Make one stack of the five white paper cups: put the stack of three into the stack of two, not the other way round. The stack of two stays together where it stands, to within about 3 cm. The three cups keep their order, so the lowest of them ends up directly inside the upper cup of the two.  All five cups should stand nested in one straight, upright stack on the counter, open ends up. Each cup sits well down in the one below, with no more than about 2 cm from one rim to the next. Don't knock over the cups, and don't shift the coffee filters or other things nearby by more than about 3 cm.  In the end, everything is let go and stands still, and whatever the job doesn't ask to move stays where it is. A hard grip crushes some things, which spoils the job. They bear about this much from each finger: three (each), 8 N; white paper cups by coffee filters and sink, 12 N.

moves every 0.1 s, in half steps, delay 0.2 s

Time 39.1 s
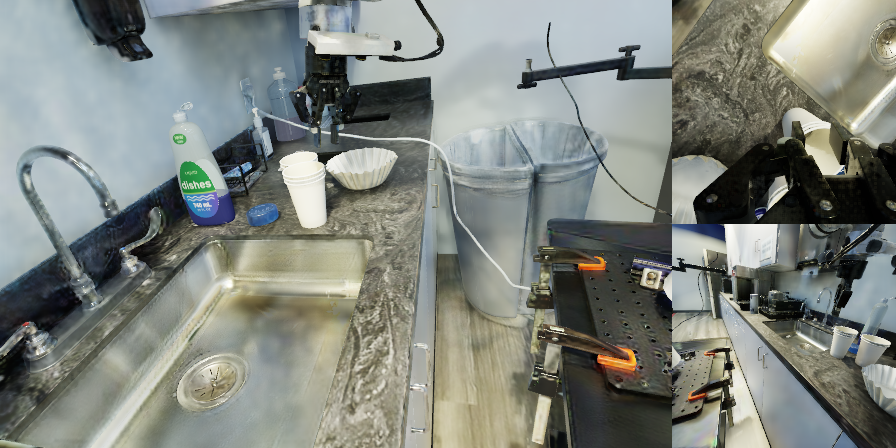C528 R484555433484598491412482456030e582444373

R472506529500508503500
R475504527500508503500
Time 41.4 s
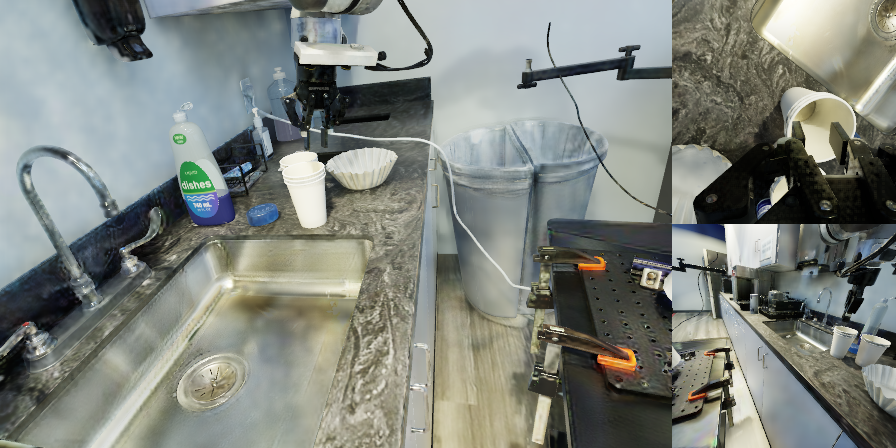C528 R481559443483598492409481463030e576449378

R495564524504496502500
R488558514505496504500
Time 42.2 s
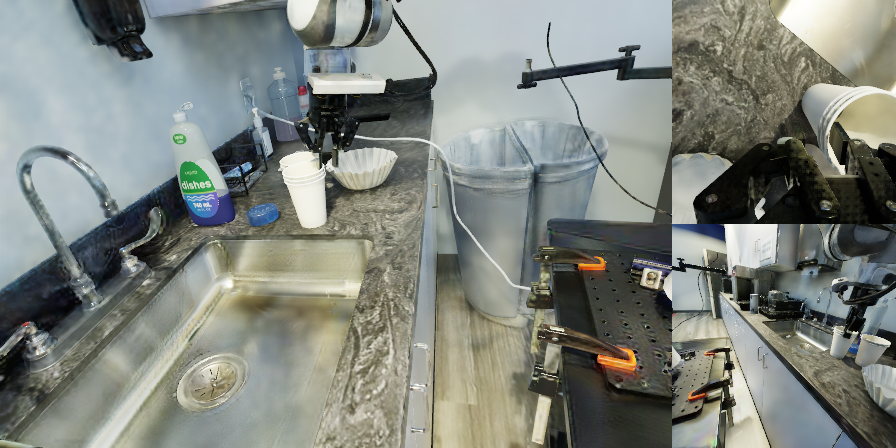C528 R483572447484598491409481464030e572453382

R486522501504496505500
R486522501504496505500
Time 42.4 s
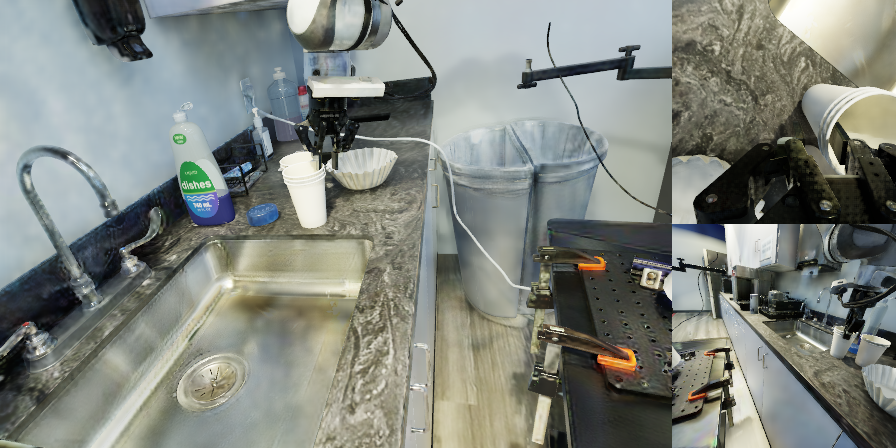C528 R482573447484598491409481464030e571454382

R486518501504496505500
R487512500505494504500
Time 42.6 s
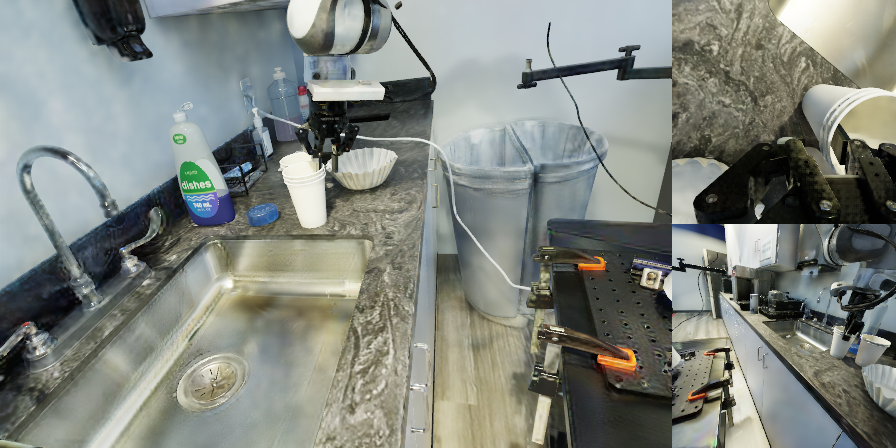C528 R482575447484598491409481464030e571454383

R488506501505494504500
R488502501505494504500
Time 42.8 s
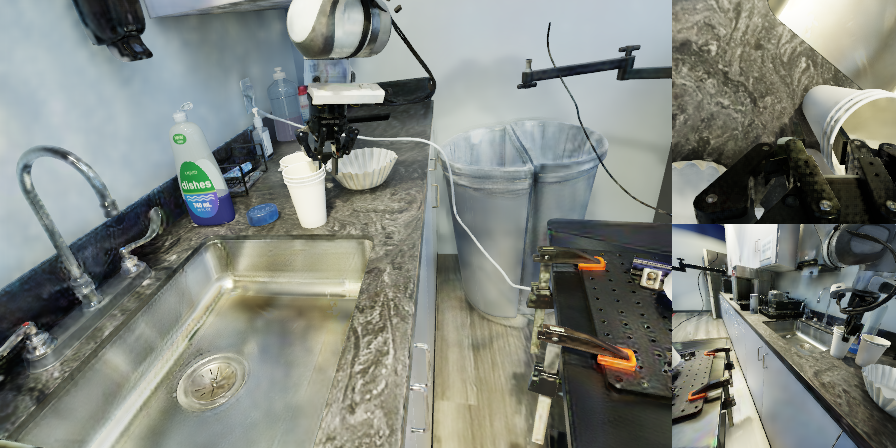C528 R482576447484598491409481464030e570455383

R490502503504496505500
R491502502504496505500
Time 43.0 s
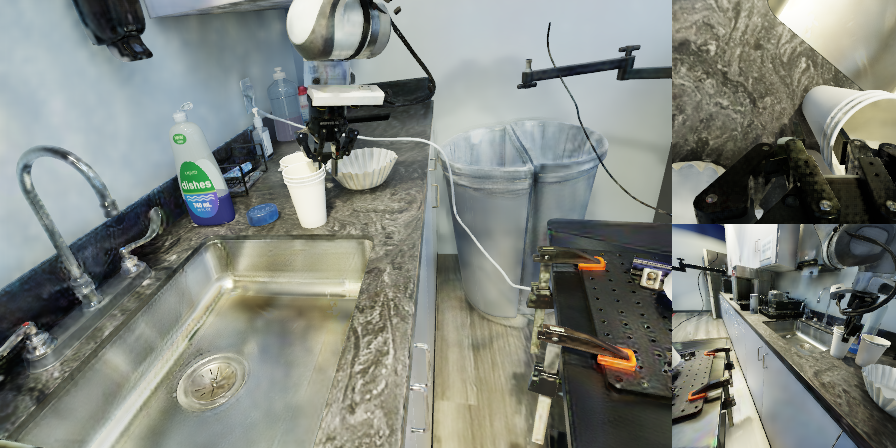C528 R481576446483598491409481464030e570455383

R493502500
R497504500
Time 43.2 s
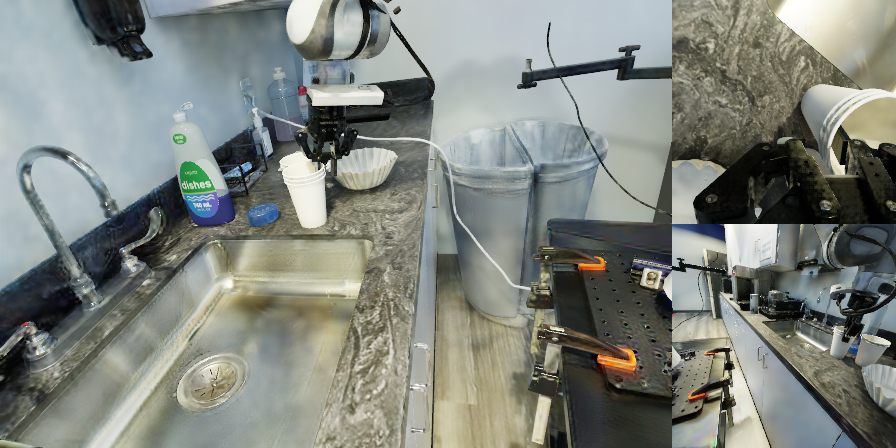C528 R481576447483598492409481463030e570455383

hold
hold
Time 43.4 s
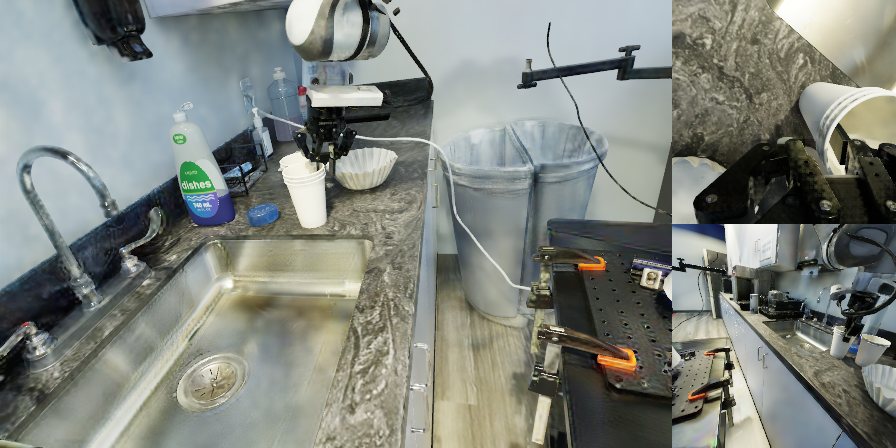C528 R480576447482598492410480462030e570455383

R504500499
R504498499
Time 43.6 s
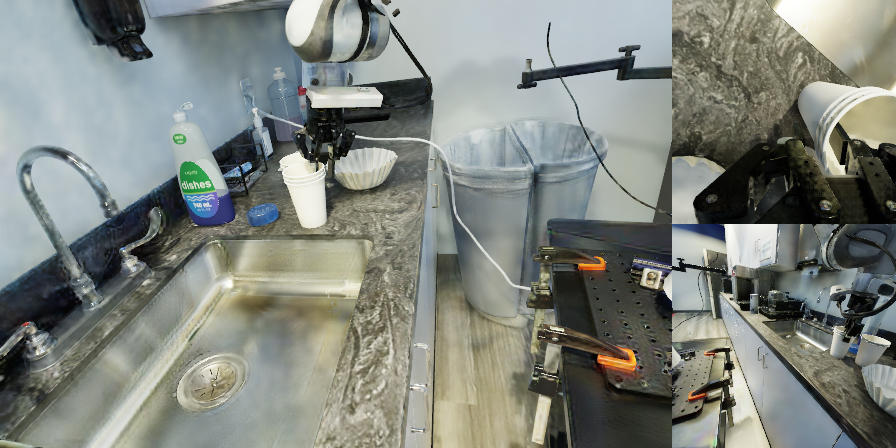C528 R480577447482598492410480462030e569455383

R504498499
R503498498
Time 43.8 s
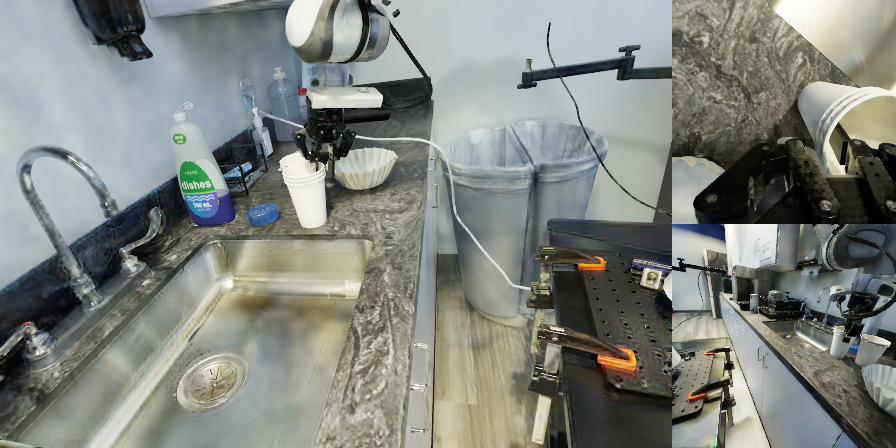C528 R480577447482598492410480462030e570455383

R503498498
R503498498
R502496499
R502496499
R502496499
R502496499
R502496499
R502496499
R502496499
hold
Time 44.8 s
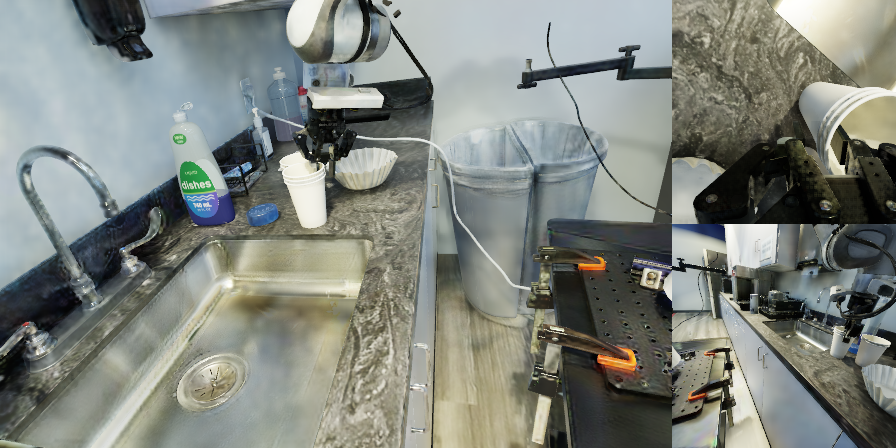C528 R480577447482598492410480462030e570455383

hold
hold
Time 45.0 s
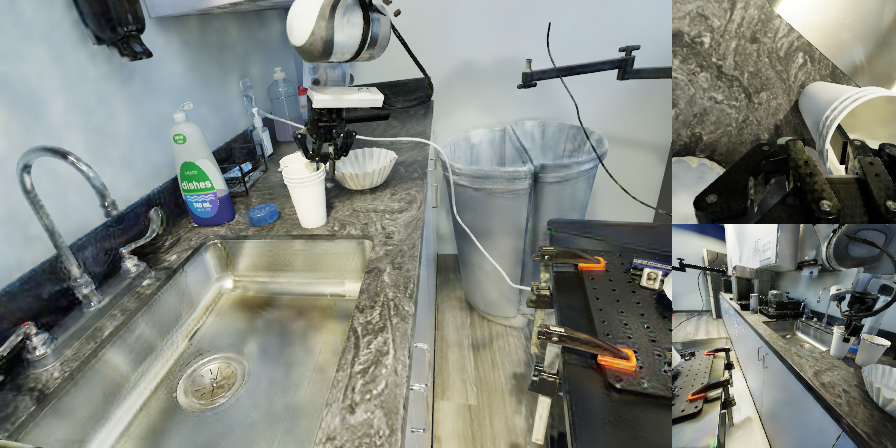C528 R480576447481598492410480462030e570455383

hold
hold
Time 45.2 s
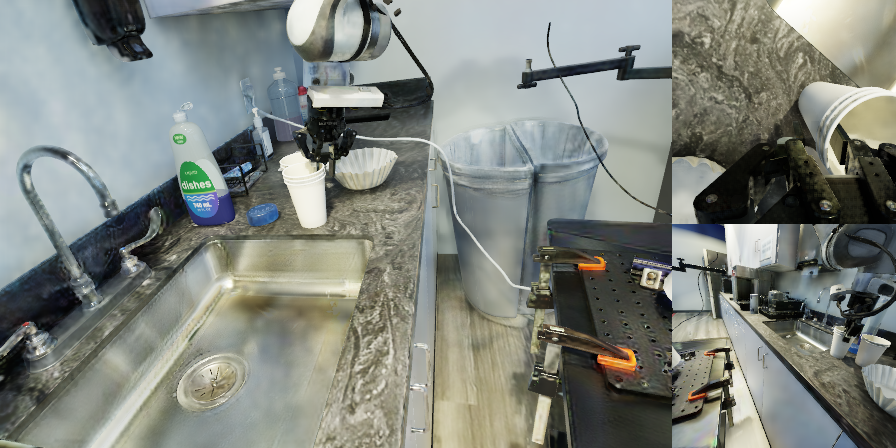C528 R480576447481598492410480462030e570455383

R500502500499500498477
R500500500499500498477
R500500500499500498481
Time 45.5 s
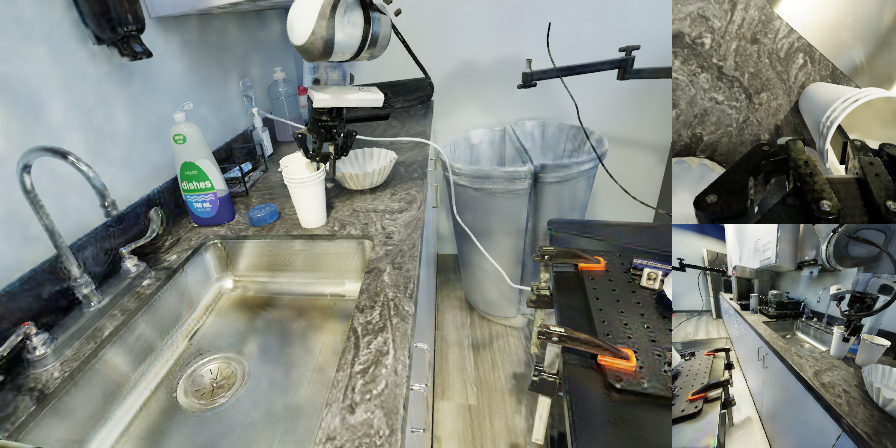C528 R480576447481598492410480462026e570455383

R500500500500500500491
hold
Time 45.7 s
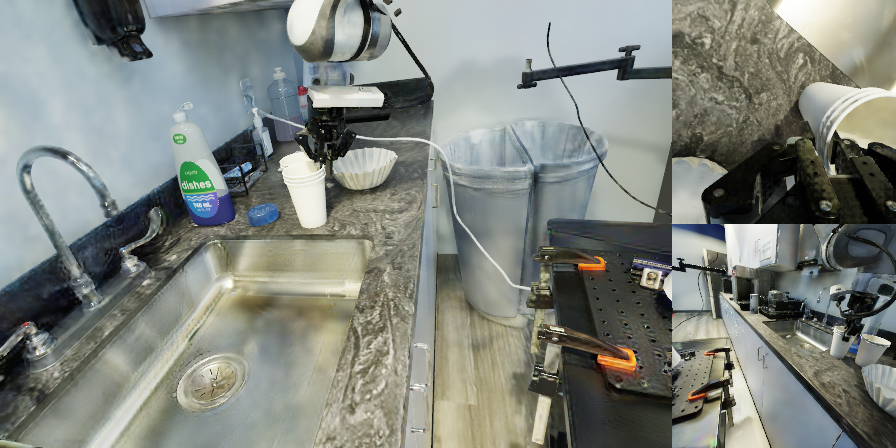C528 R480576447481598492410480462007e570455383

hold
hold
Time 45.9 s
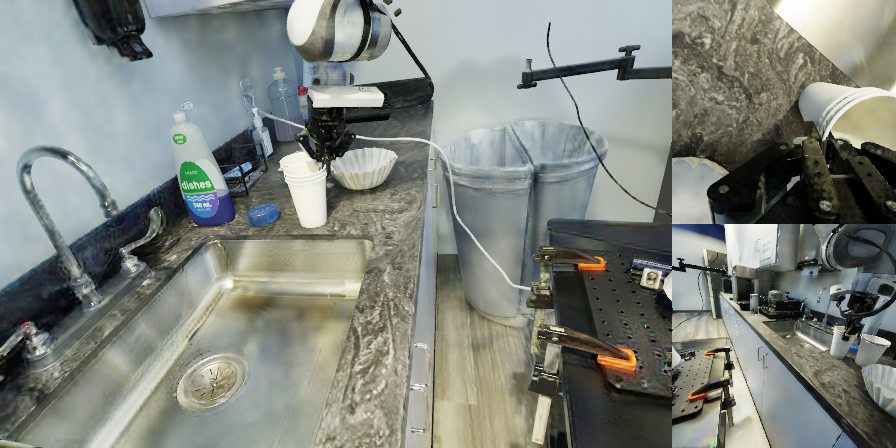C528 R480576447481598492410480462007e570455383

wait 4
R496500498498500504500
R493500498496500508500
R492500496494500512500
R490502497494500515500
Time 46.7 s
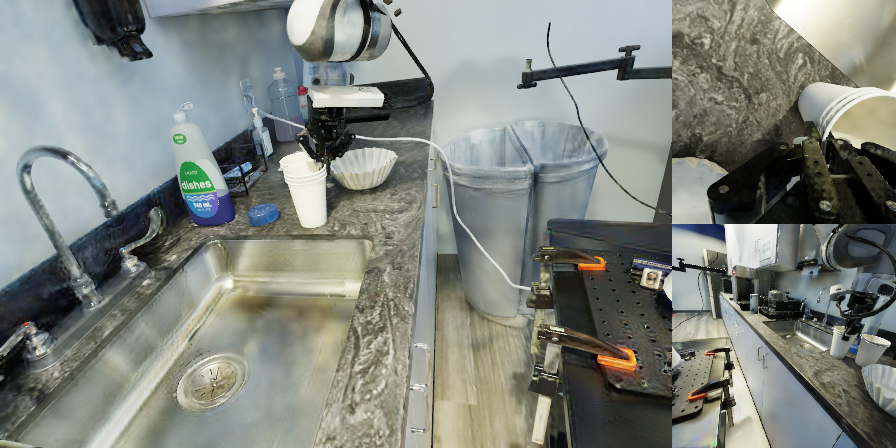C528 R480576446480598491410478462007e570455383

R490500497497500515500
R488496497498500514500
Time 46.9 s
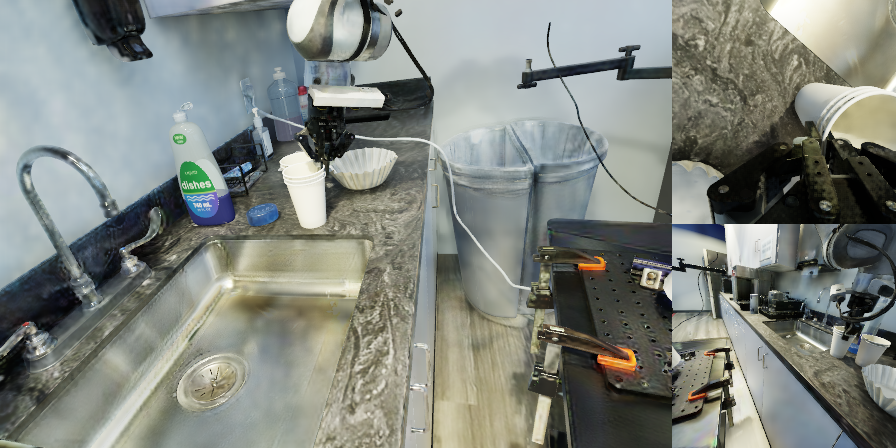C528 R479576446477597489411475463007e571455384

R486488495500500513500
R485480497498500511500
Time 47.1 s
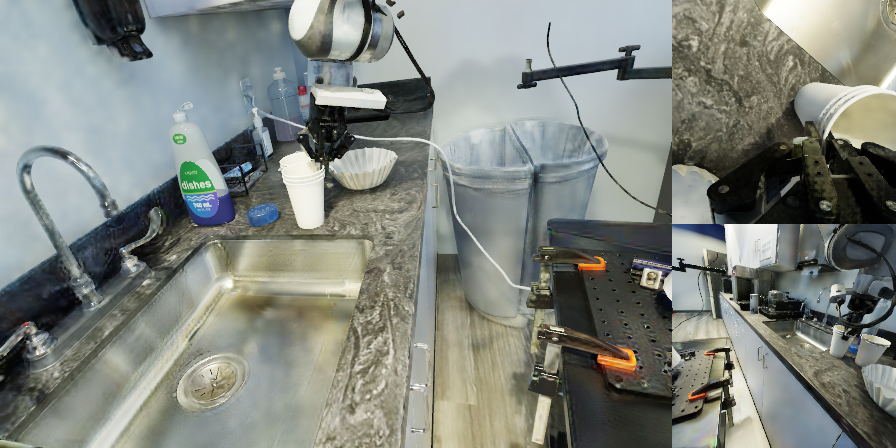C528 R479576446474596487412471463007e571455384

R488460497500500507500
R490442497
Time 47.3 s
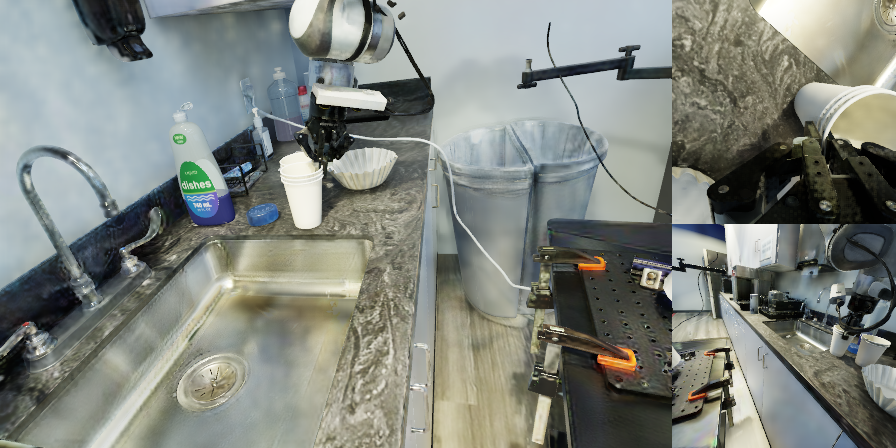C528 R477575445472595486412469463007e572455385

R493410500503500500500
R496384501504502495500
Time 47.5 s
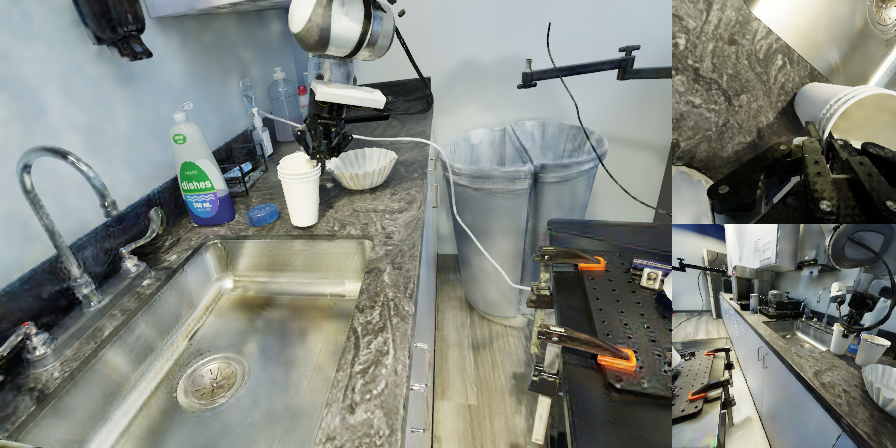C528 R477573445470595487413468463007e573454384

R500368510506502488500
R505362519508504484500
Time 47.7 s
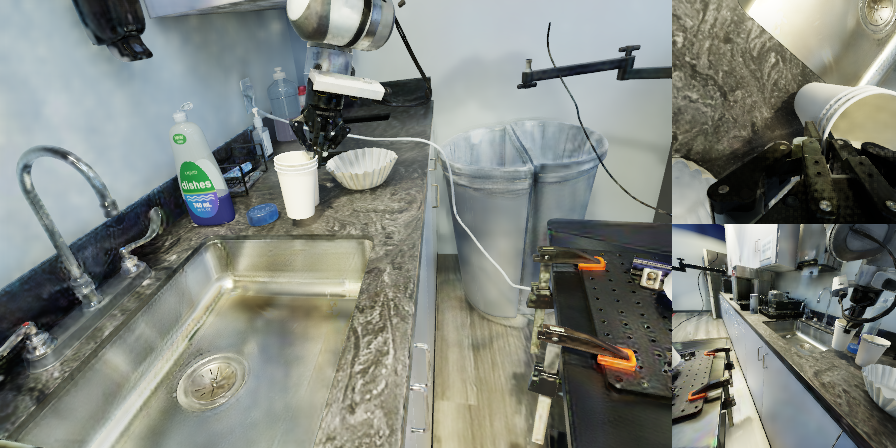C528 R476566445470594486414467462007e575452382

R506370541508504481500
R505382559508504481500
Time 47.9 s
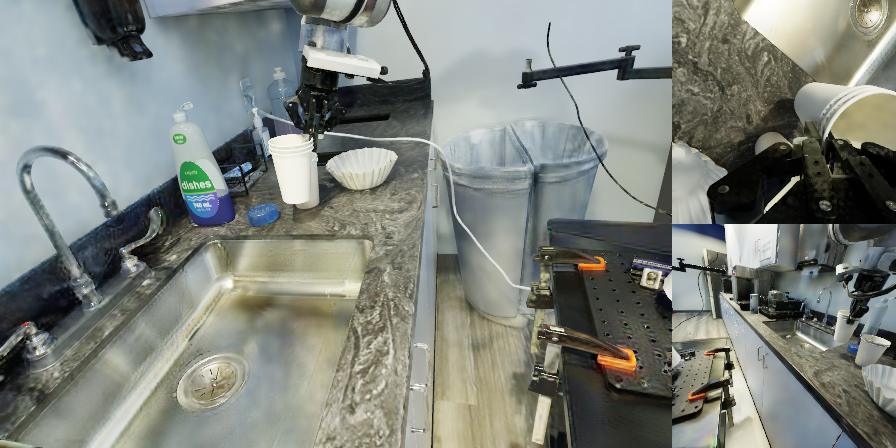C528 R476555445472595487413469461007e577449380

R502422584506504485500
R497458598506504488500
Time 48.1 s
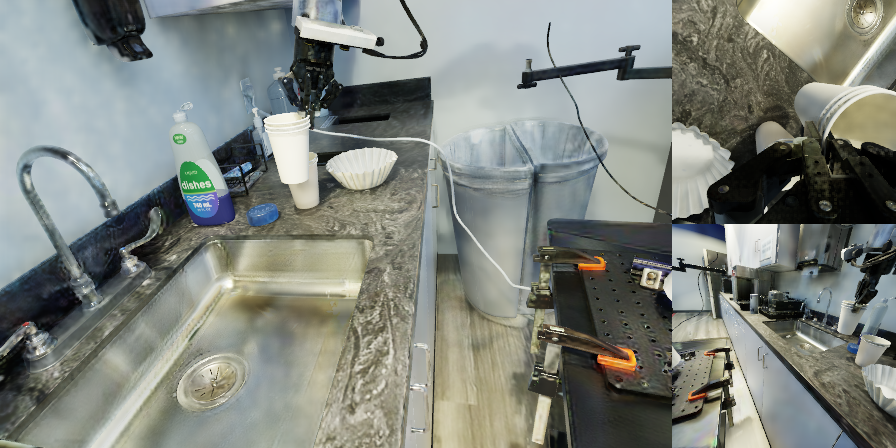C528 R476545447475596488412472461007e579448379

R494490600506504491500
R489512581504504492500
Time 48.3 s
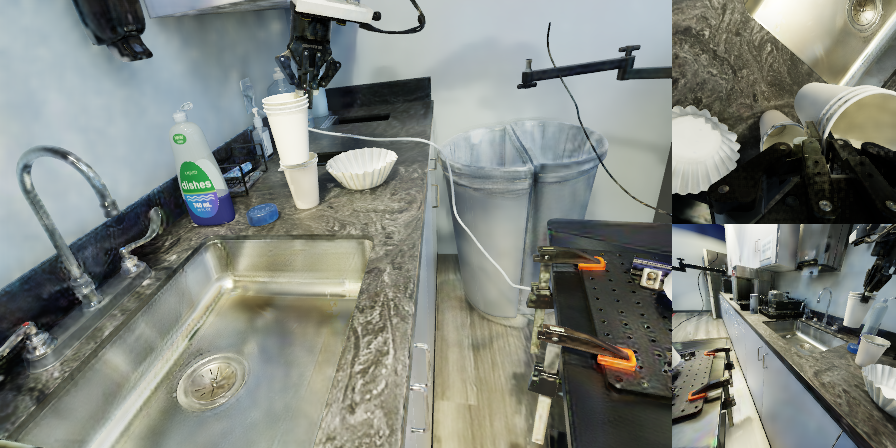C528 R477538452476596489412474461007e579449380

R486524574504502492500
R486526564504500492500
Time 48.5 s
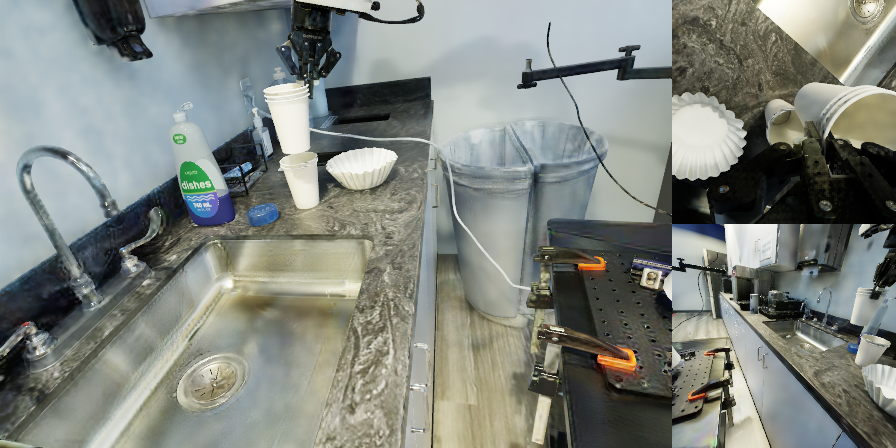C528 R478537458477597489411474462007e577450382

R486522561505498494500
R488518557504498495500
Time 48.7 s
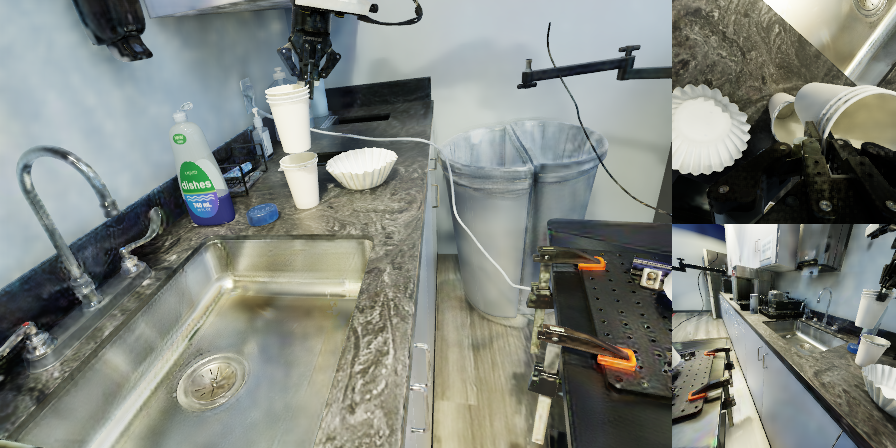C528 R477538461477597489411475463007e576452384

R492514552504498495500
R492514546504500495500
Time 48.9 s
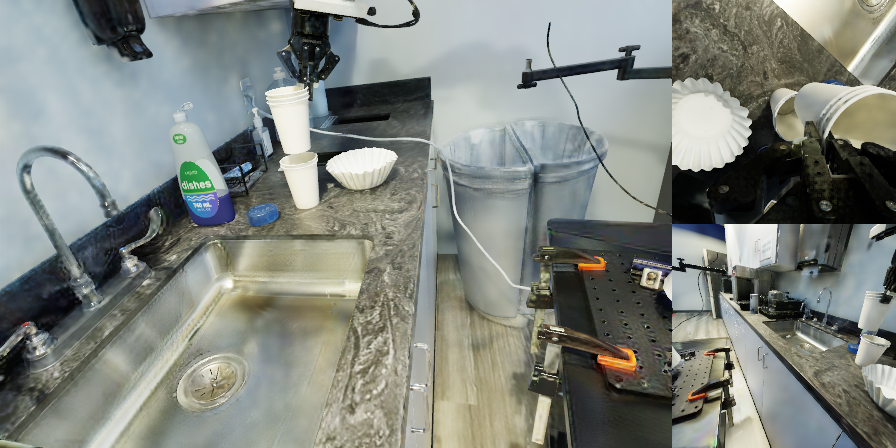C528 R477539464478597489411475463007e574454386

R492512542504500495500
R490514540504500495500
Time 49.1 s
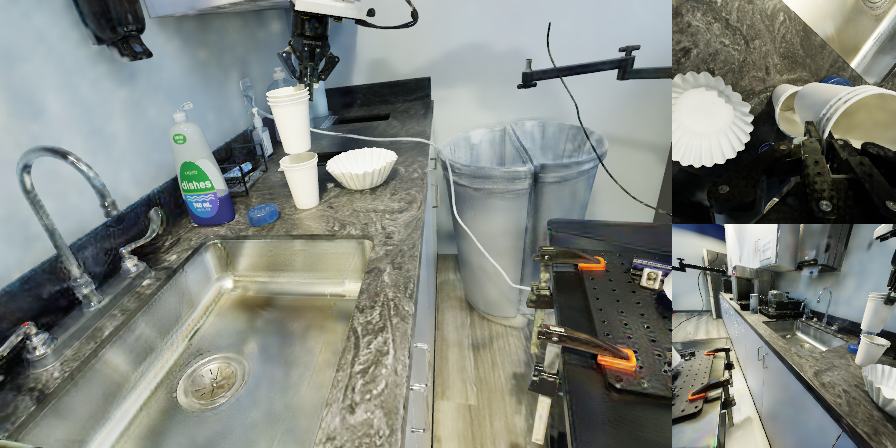C528 R477540466478597489411475463007e573455388

R489514538504500495500
R491514534
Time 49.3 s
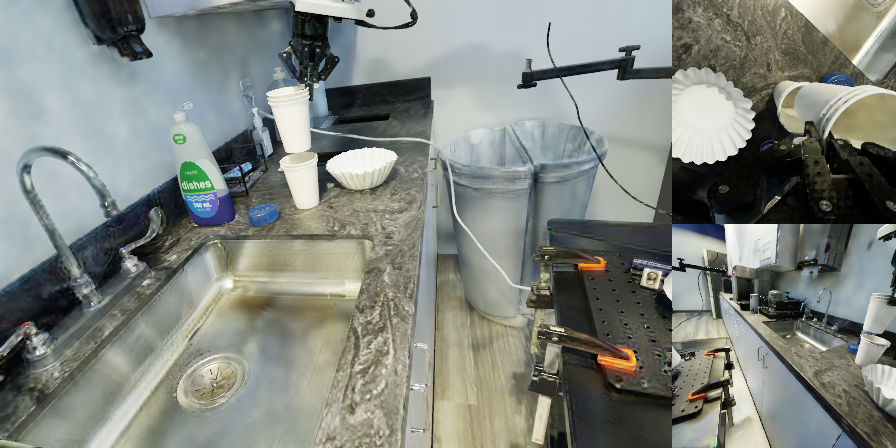C528 R477540468478597489410476463007e573456389

R493512530
R494512525
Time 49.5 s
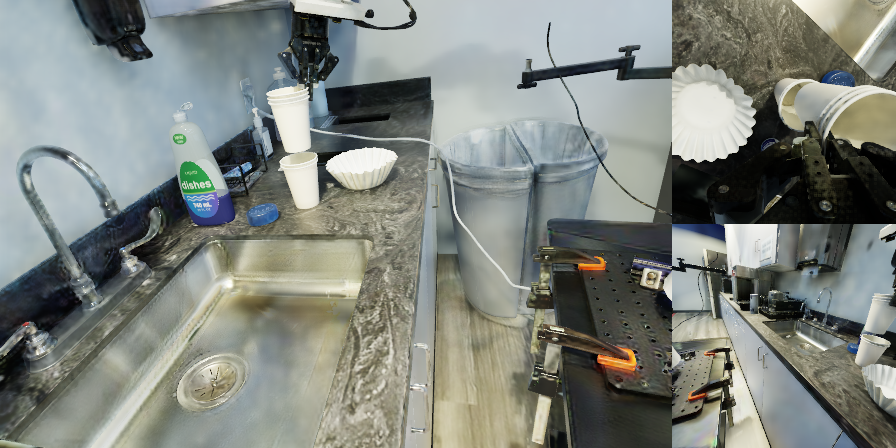C528 R476540469478597490410476463007e572457389

R494510522
R495508519
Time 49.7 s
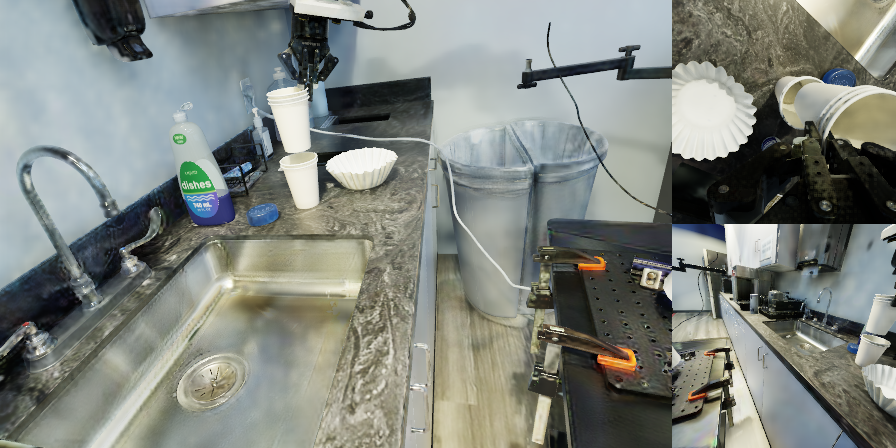C528 R476540470478597490410476463007e572458390

R496508518
R497508515
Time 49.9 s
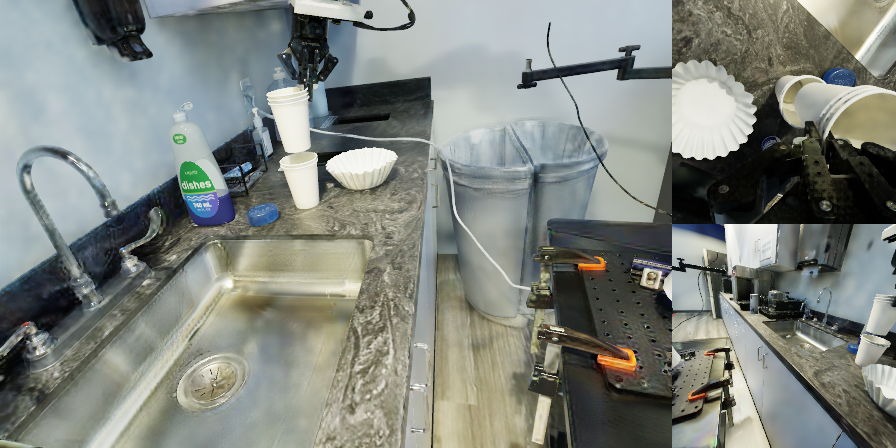C528 R476540470478597490410476463007e572458390

R497508512
R496506505
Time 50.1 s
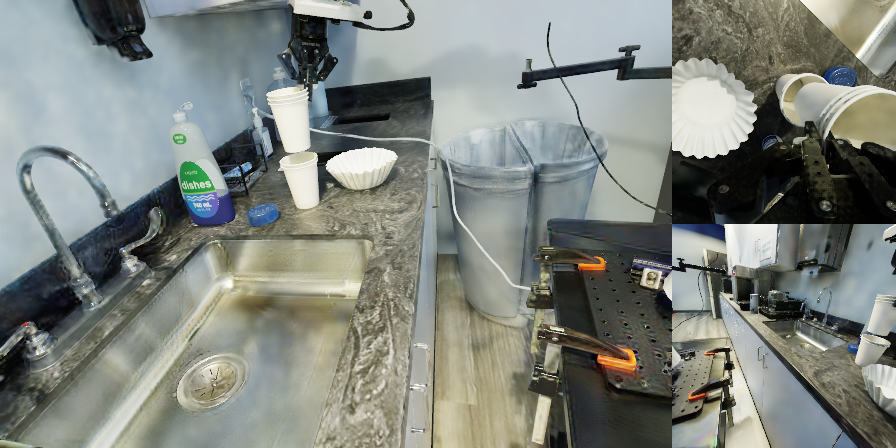C528 R476541471479597490410476463007e571459391

hold
hold
